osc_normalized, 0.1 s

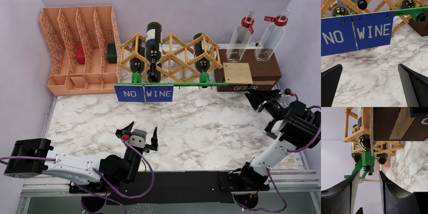R 353 -356 136, 87 49 1, 1 0 -100, 30. L 159 97 209, 96 -25 9, -25 -97 0, 86. Camera -170 42 941, 49 -1 -87, -1 -100 0

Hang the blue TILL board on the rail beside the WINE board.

[0.000, 0.004, 0.000, 0.000, 0.000, 0.000, 0.28, 0.000, 0.000, 0.000, 0.000, 0.000, 0.000, -0.98]
